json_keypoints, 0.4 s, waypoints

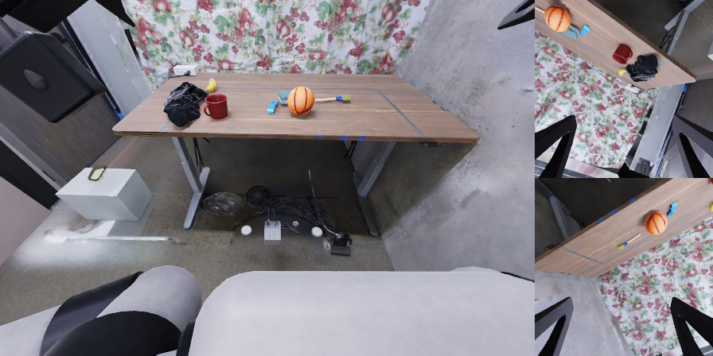R 322 -249 372, 78 4 -62, 29 86 41, 89. L 322 258 374, 80 -1 -60, -31 85 -43, 89. Base. Camera 64 61 416, 70 0 -72, 0 -100 0
{"right": {"points": [228.0, -253.1, 447.0, 305.9, -296.0, 349.6, 337.7, -201.7, 394.8]}, "left": {"points": [225.7, 258.9, 445.4, 304.8, 304.3, 350.1, 338.8, 211.5, 396.9]}, "base": [0.0, 0.0, 0.000]}

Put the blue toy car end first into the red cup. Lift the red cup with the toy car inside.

{"right": {"points": [227.7, -254.4, 446.5, 306.5, -296.0, 349.3, 337.1, -201.6, 395.2]}, "left": {"points": [225.8, 259.3, 446.6, 304.2, 304.3, 350.6, 338.7, 211.9, 397.7]}, "base": [16.5, 10.0, 0.008]}
